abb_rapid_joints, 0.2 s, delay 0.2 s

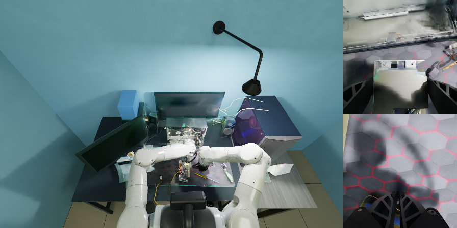R joints -161 60 122 -101 160 26 -34, 357 -171 13, -3 0 -100, 12 -99 0, 3. L joints 5 -86 21 -71 -149 21 58, 491 -66 52, 34 -6 -94, -18 -98 0, 68. Camera -50 56 1165, 65 -1 -76, -3 -100 -1
T_ROB_R: MoveAbsJ [-161.3,59.7,122.4,-100.7,159.5,26.1,-34.3], vmax, fine, tool0;
T_ROB_R: g_MoveTo 2.7;
T_ROB_L: MoveAbsJ [4.5,-85.7,20.6,-71.2,-148.7,20.8,57.6], vmax, fine, tool0;
T_ROB_L: g_MoveTo 67.8;

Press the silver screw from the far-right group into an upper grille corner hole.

T_ROB_R: MoveAbsJ [-160.8,59.1,122.2,-101.4,160.3,25.0,-35.3], vmax, fine, tool0;
T_ROB_R: g_MoveTo 0.0;
T_ROB_L: g_MoveTo 26.8;
